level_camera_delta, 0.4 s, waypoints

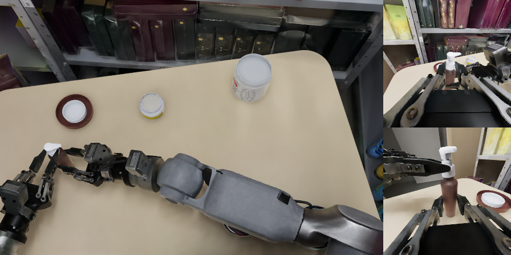R -301 863 261, -94 25 22, 22 -1 98, 34. L -301 795 256, 26 16 95, 97 -1 -26, 23. Camera 928, 0 93 37, 100 0 0

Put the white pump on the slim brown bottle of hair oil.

R498499498500499501486 L494506498499529503486
